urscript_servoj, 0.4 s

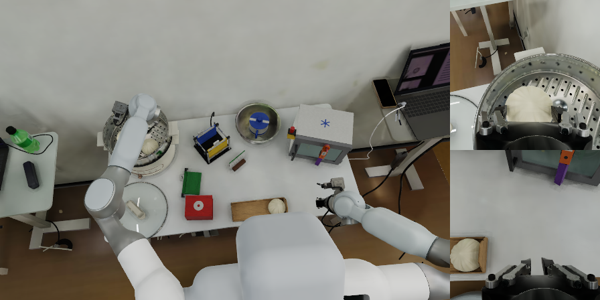R joints -27 -2 -37 127 116 -28 42, 337 -353 142, 34 -1 -94, -3 -100 0, 17. L joints -25 -58 59 -47 -147 -3 -86, 685 436 257, 13 48 -87, 97 -26 0, 68. Camera 14 57 1409, 43 -3 -90, -11 -99 -2
servoj([-0.4641, -0.0340, -0.6433, 2.2101, 2.0180, -0.4891, 0.7298]) # right
rq_move(207) # right
servoj([-0.4348, -1.0112, 1.0338, -0.8256, -2.5697, -0.0591, -1.5003]) # left
rq_move(64) # left

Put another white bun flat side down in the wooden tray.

rq_move(208) # right
servoj([-0.4698, -0.8958, 1.0394, -1.2617, -2.5572, 0.1206, -1.4361]) # left
rq_move(99) # left
